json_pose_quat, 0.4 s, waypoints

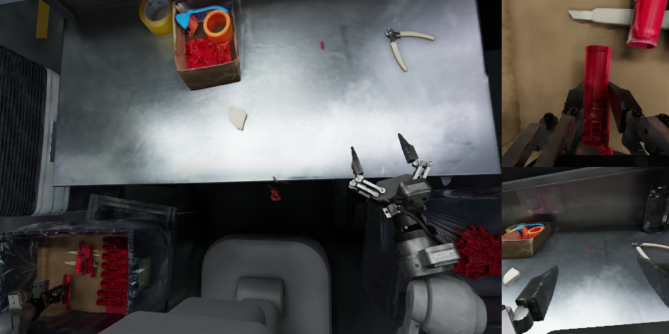R 417 -329 174, 93 26 -25, 27 -96 -2, 88. L -54 763 -291, 19 17 -97, 11 -98 -15, 26. Camera 301 -206 781, 11 20 -97, 2 -98 -20
{"right": {"position": [0.417, -0.329, 0.174], "rotation": [0.089, -0.785, -0.101, -0.605], "gripper": 0.088}, "left": {"position": [-0.054, 0.763, -0.291], "rotation": [0.082, -0.991, -0.046, -0.097], "gripper": 0.026}}

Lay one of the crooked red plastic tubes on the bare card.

{"left": {"position": [-0.056, 0.763, -0.315], "rotation": [0.083, -0.991, -0.047, -0.096], "gripper": 0.043}}
